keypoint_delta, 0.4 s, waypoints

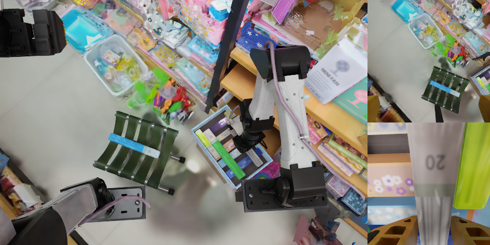R 238 1002 209, 6 100 -7, 82 0 57, 28. L -266 378 262, -4 85 52, 100 1 6, 93. Camera 704, 0 96 28, 100 0 0

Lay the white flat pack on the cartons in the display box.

R500499500491500490511500508 L500500500505500500496500500
